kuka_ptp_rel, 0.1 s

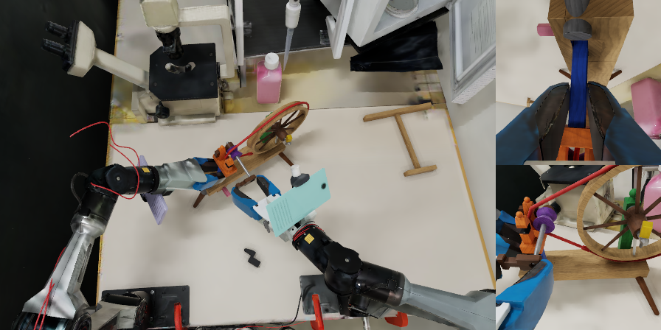R joints 67 52 -38 -58 34 -142, 253 -30 220, 75 51 -42, 47 -86 -22, 48. L joints -10 81 -61 -35 56 23, 317 41 156, 24 -60 -77, 90 44 -6, 16. Camera 46 -24 984, 32 -1 -95, -7 -100 -1

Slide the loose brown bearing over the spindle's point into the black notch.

R: PTP_REL {A1 -1.03, A2 1.27, A3 -0.58, A4 -0.86, A5 -1.05, A6 0.73}
R: GRIP(6.5)
L: GRIP(0.0)
